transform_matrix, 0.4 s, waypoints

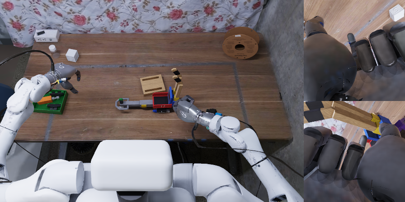R 431 -184 200, 90 -8 -43, -18 -96 -21, 31, tips -55 -142 235, -51 -182 235, -23 -145 131, -4 -146 130, 13 -153 123. L 495 326 228, 0 0 -100, 100 2 0, 56, tips -67 140 220, -67 207 219, -29 158 121, -10 158 117, 5 162 110. Camera -166 -42 1252, 50 1 -87, 1 -100 0
right matrix: 0.401 -0.184 0.897 0.431 -0.267 -0.961 -0.078 -0.184 0.876 -0.208 -0.434 0.200; gripper: 0.031; thumb: -0.055 -0.142 0.235; index: -0.051 -0.182 0.235; middle: -0.023 -0.145 0.131; ring: -0.004 -0.146 0.130; little: 0.013 -0.153 0.123
left matrix: -0.020 1.000 0.002 0.495 1.000 0.020 0.000 0.326 0.000 0.002 -1.000 0.228; gripper: 0.056; thumb: -0.067 0.140 0.220; index: -0.067 0.207 0.219; middle: -0.029 0.158 0.121; ring: -0.010 0.158 0.117; little: 0.005 0.162 0.110

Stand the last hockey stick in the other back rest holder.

right matrix: 0.467 -0.521 0.714 0.420 -0.570 -0.795 -0.207 -0.218 0.676 -0.310 -0.668 0.220; gripper: 0.034; thumb: -0.054 -0.143 0.235; index: -0.051 -0.181 0.235
left matrix: -0.019 1.000 0.001 0.496 1.000 0.019 0.000 0.326 0.000 0.001 -1.000 0.228; gripper: 0.059; index: -0.066 0.206 0.219
